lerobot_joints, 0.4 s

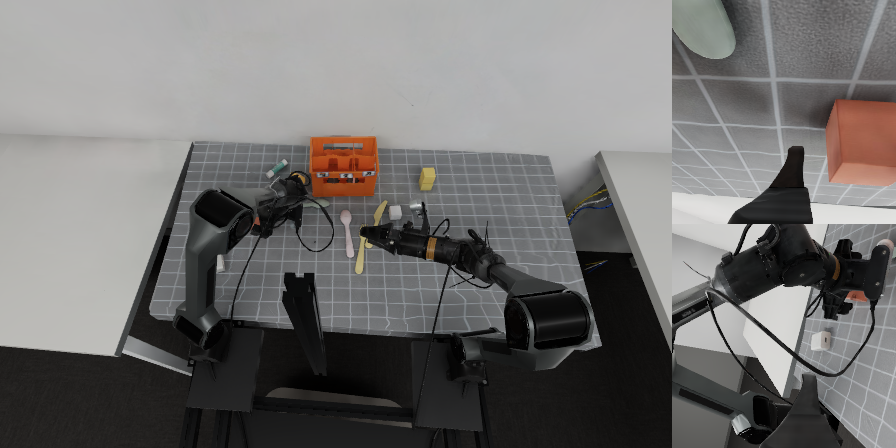R joints 11 77 -24 -78 -62 112, 219 -63 209, 25 94 -23, 23 -29 -93, 60. L joints -29 120 -69 35 66 36, 329 250 34, 1 59 -81, -100 -3 -4, 62. Camera -165 -7 941, 49 3 -87, 7 -100 1
{"right_j1.pos": 11.5, "right_j2.pos": 77.1, "right_j3.pos": -23.9, "right_j4.pos": -77.8, "right_j5.pos": -62.1, "right_j6.pos": 112.1, "right_grip.pos": 60, "left_j1.pos": -29.1, "left_j2.pos": 120.1, "left_j3.pos": -69.3, "left_j4.pos": 34.9, "left_j5.pos": 65.9, "left_j6.pos": 35.7, "left_grip.pos": 62}

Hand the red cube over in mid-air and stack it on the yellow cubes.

{"right_j1.pos": 11.5, "right_j2.pos": 77.1, "right_j3.pos": -23.9, "right_j4.pos": -77.8, "right_j5.pos": -62.1, "right_j6.pos": 112.1, "right_grip.pos": 61, "left_j1.pos": -28.4, "left_j2.pos": 122.5, "left_j3.pos": -70.9, "left_j4.pos": 33.7, "left_j5.pos": 66.4, "left_j6.pos": 36.9, "left_grip.pos": 23}
